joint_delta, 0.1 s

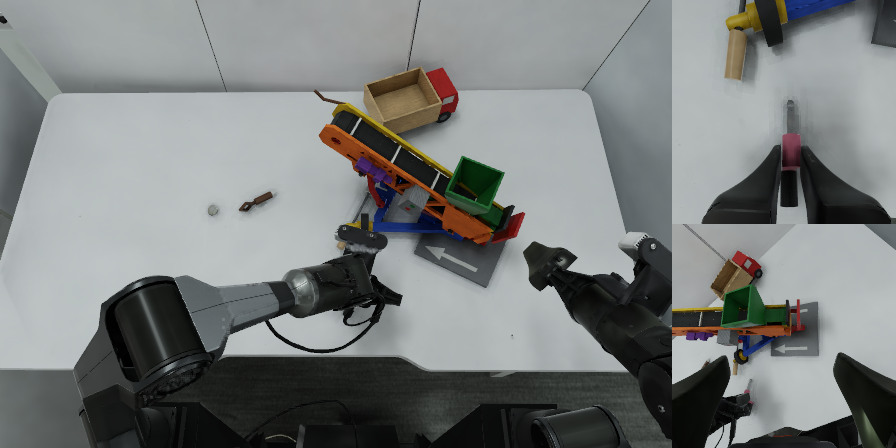R joints 12 35 -37 -4 51 45, 194 -277 259, 71 11 -70, -35 -80 -48, 90. L joints -59 115 -68 17 38 -55, 233 -22 41, 24 -7 -97, -30 -96 0, 16. Camera 2 -3 847, 40 2 -92, 1 -100 -2

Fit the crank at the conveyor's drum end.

R500500500500500500501 L511446483512551535484
